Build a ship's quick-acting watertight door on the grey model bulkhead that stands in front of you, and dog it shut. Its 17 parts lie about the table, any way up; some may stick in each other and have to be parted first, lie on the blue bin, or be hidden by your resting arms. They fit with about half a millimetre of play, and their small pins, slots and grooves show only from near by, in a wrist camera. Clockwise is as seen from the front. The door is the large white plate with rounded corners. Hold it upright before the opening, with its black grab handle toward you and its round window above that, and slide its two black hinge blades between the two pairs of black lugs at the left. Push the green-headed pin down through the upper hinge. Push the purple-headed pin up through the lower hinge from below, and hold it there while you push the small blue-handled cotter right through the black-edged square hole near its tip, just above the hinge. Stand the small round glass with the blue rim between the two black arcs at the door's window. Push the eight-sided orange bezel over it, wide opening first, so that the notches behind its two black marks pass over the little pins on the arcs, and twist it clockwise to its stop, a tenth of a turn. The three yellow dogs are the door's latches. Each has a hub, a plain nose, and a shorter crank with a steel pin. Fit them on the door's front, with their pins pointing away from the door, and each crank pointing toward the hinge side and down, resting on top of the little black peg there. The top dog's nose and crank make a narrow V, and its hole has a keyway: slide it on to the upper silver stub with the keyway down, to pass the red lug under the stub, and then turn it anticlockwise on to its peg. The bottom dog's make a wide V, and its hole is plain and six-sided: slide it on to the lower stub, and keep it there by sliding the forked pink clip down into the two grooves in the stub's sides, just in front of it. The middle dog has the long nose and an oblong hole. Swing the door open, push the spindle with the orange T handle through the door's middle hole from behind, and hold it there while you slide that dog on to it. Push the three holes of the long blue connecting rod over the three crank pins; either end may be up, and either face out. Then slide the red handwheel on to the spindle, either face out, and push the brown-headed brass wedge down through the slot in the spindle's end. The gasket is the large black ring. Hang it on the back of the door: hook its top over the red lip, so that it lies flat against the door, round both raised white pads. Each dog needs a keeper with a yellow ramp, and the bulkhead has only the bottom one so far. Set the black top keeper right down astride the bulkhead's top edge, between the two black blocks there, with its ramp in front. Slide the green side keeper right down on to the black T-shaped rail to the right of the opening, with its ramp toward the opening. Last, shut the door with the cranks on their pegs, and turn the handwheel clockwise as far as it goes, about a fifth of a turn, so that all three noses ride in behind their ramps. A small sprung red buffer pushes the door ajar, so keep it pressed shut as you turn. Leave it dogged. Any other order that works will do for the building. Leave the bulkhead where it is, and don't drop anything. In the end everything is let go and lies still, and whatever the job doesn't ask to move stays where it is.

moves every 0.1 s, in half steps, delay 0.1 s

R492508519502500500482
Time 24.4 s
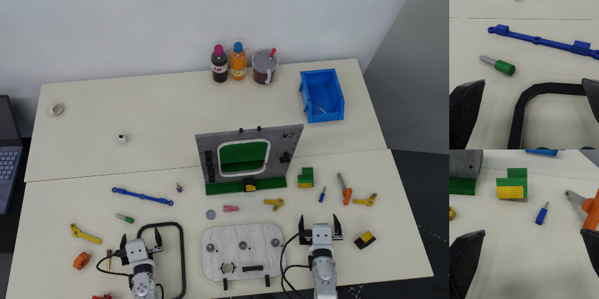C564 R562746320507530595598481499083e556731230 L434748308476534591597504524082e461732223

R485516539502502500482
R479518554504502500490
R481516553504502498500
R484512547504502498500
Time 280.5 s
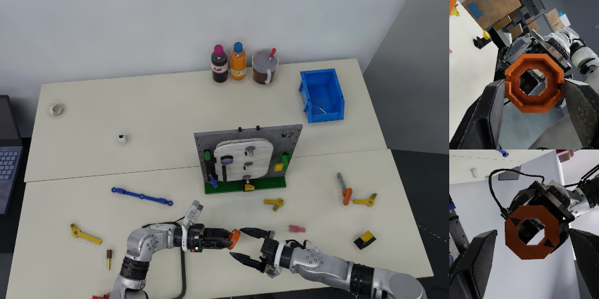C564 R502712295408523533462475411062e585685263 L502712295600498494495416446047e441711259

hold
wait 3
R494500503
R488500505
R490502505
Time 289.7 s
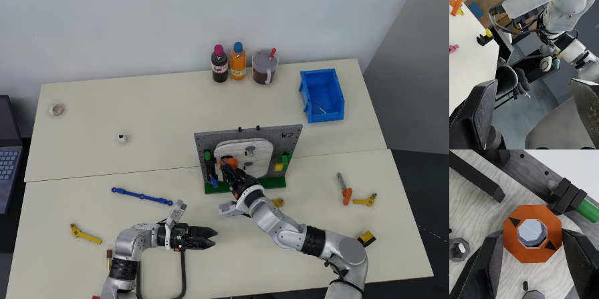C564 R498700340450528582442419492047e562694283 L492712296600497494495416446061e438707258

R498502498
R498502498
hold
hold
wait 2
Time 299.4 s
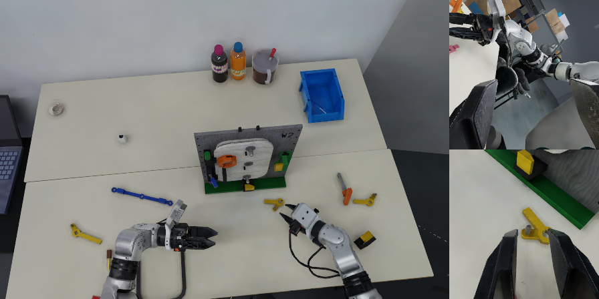C564 R537745323434549557560489579025e579716251 L492712296600497494495416446061e438707258

R515518493485502509500
R513514493485502511500
R512512495487502509500
R508504499493502507500
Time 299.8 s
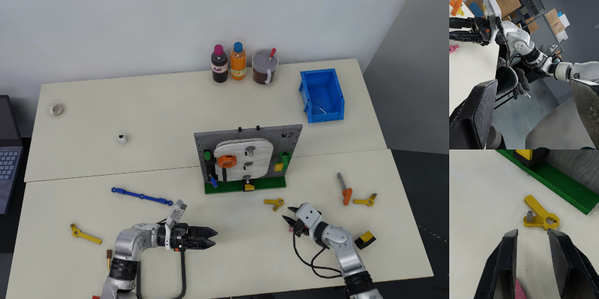C564 R539747322433551554561496579025e579716252 L492712296600497494495416446061e438707258

hold
hold
hold
hold
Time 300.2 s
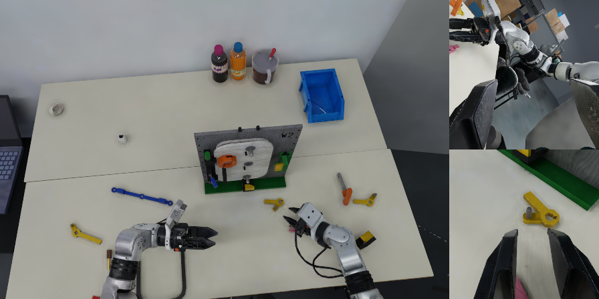C564 R540748322432551553561498579025e579716252 L492712296600497494495416446061e438707258

hold
hold
hold
hold
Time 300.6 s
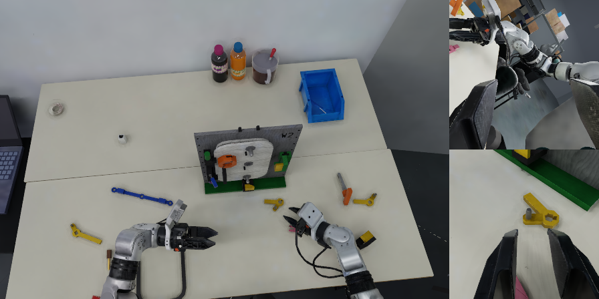C564 R540748322432550553561500579025e578716252 L492712296600497494495416446061e438707258

R485510509
R474518518500504500500
R472522518
R479524514
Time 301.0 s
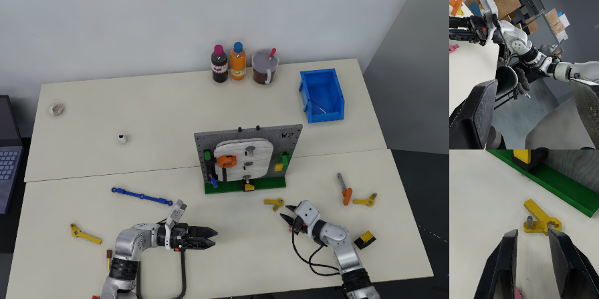C564 R537749324432548554562500578025e576717254 L492712296600497494495416446061e438707258

R483522513
R481518512
R483514511500502498500
R483514509
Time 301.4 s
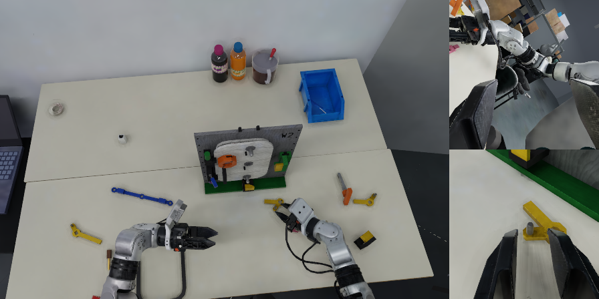C564 R534751326432549555563500578025e574718256 L492712296600497494495416446061e438707258

R485512507
R485512507
R485510509
R487508507
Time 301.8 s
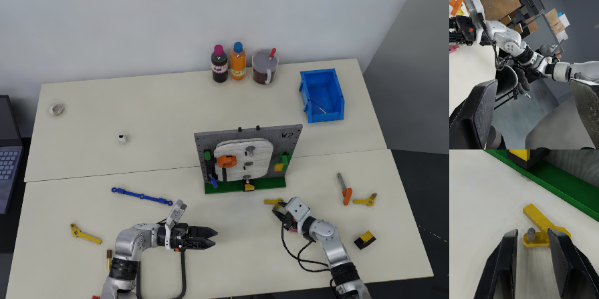C564 R533753328433549555564501577025e572719257 L492712296600497494495416446061e438707258

R492506503
R494504499
R494502499
R494502499
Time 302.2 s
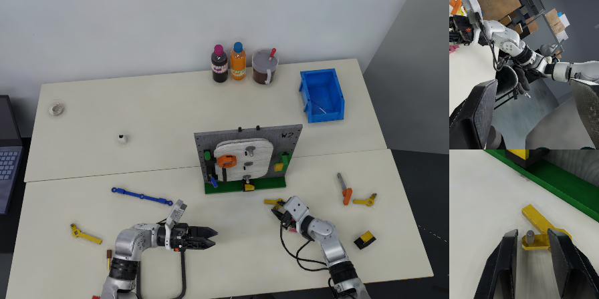C564 R532754328433550555564500577025e572719258 L492712296600497494495416446061e438707258

R494500499
hold
hold
R498500500500500500476
